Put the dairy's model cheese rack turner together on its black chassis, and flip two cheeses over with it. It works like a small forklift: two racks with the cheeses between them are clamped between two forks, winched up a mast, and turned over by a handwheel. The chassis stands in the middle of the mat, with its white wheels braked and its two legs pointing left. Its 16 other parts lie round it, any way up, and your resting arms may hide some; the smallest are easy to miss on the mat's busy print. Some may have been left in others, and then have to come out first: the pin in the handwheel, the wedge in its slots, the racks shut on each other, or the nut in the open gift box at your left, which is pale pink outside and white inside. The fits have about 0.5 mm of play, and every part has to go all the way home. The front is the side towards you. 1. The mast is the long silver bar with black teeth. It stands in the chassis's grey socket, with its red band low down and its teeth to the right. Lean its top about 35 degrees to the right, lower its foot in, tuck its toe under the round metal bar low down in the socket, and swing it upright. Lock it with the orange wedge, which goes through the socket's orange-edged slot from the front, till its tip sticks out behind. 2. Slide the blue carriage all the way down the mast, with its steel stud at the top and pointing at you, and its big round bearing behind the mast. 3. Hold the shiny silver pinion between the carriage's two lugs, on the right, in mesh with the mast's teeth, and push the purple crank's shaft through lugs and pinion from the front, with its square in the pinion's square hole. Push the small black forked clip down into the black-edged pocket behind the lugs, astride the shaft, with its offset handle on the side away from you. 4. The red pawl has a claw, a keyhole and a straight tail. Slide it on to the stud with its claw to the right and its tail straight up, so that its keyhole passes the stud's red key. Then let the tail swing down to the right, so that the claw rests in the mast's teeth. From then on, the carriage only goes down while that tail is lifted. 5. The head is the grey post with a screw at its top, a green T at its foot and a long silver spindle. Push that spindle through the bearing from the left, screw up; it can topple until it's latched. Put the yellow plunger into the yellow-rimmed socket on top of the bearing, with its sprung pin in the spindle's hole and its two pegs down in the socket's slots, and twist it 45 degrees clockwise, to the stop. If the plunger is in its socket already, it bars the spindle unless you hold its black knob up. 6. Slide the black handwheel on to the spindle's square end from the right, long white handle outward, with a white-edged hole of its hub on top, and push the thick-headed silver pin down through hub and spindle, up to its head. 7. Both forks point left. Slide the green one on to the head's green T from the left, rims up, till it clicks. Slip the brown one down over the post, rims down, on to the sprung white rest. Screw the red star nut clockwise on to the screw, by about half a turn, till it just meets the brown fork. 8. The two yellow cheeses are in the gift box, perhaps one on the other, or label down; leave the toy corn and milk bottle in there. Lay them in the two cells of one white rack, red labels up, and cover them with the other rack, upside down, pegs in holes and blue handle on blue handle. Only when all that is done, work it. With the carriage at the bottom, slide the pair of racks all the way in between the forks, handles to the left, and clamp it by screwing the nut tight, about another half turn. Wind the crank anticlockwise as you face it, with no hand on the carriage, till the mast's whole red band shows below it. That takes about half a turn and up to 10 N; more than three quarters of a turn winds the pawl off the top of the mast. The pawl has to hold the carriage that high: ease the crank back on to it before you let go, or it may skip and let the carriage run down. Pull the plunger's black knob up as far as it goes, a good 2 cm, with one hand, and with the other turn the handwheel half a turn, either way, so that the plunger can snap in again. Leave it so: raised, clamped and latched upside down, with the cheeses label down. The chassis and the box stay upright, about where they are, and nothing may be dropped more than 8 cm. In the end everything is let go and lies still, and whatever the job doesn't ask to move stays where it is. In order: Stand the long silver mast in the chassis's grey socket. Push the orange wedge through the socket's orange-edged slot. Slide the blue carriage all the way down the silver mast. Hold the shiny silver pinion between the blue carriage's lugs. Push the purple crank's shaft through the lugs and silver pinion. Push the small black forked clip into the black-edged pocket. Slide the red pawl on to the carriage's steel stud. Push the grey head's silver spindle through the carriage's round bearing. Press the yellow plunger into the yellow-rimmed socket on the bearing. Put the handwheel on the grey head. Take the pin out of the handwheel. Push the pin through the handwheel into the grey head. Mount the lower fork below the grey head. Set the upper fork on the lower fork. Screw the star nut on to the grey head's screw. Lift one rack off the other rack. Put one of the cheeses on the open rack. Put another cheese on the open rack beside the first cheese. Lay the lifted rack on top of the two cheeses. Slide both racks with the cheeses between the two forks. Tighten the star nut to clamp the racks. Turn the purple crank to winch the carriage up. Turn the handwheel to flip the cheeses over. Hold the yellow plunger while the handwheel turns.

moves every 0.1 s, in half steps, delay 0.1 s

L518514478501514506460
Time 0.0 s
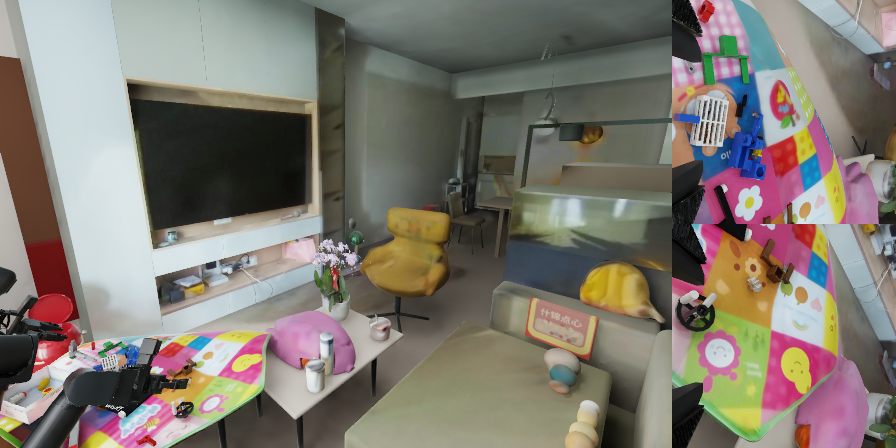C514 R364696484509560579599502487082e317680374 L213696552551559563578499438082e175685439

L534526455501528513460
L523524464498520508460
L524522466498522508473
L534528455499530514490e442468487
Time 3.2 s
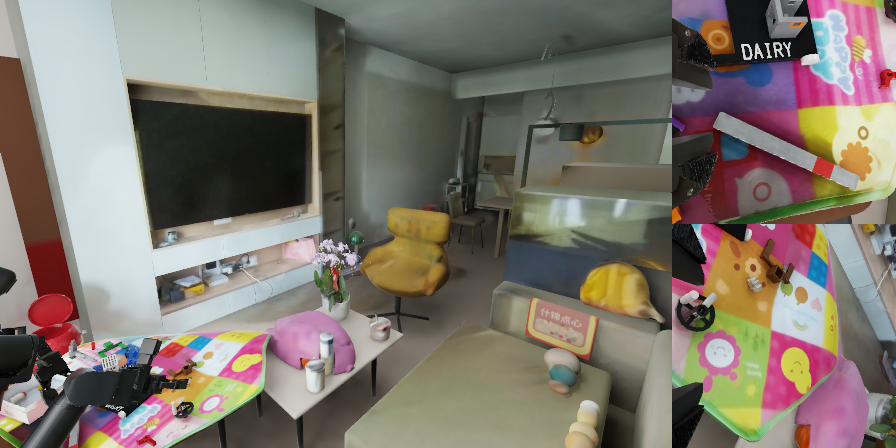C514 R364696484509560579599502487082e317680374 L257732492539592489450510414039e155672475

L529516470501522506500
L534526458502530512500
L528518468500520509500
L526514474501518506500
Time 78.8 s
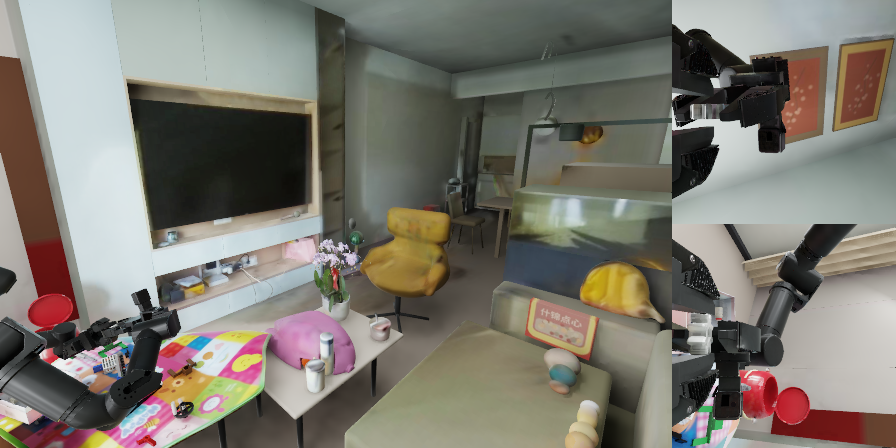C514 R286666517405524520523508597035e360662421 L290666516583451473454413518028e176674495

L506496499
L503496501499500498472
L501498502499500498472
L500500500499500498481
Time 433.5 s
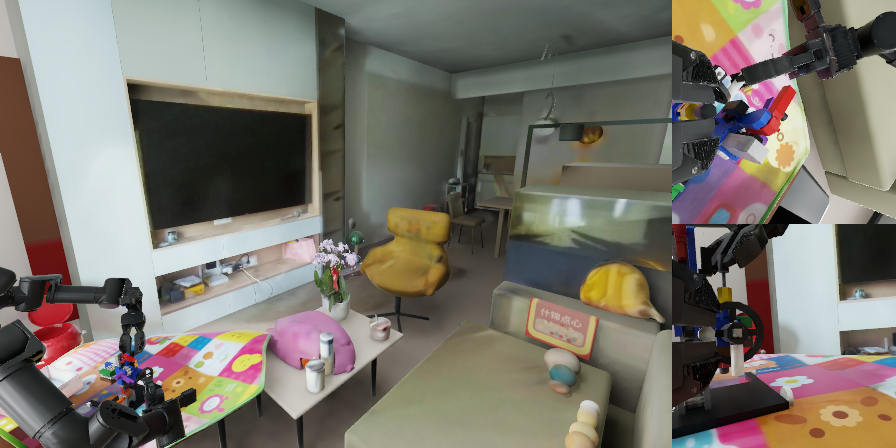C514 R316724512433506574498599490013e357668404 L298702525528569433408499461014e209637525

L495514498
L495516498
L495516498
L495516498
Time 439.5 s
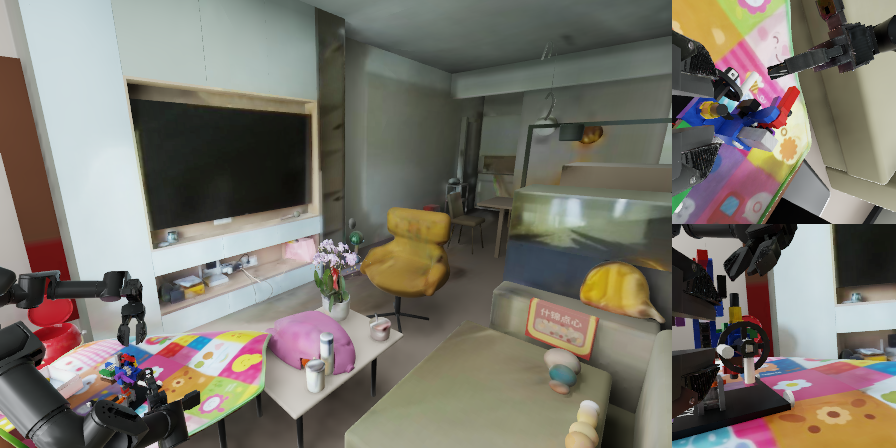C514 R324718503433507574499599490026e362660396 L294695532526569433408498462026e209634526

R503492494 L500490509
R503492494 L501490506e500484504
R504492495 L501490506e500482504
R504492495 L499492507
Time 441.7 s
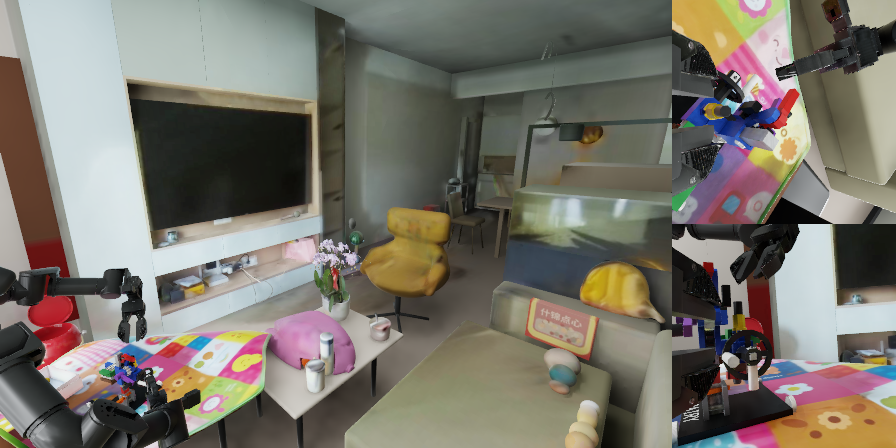C514 R325716502433507574499599490026e363658394 L293693533527569433408499462026e209631527

done
